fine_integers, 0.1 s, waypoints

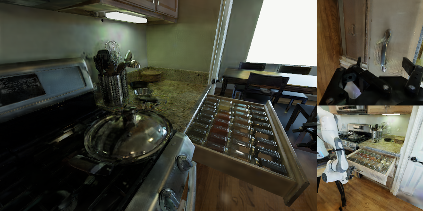R 329 -386 -110, 71 48 -51, 41 31 86, 89. Camera 196 483 358, 79 -42 -46, -47 -88 -1
32922,-38649,-11035,10958,21149,11825,8856

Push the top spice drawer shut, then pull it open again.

33514,-38917,-11027,11140,20884,11911,8860
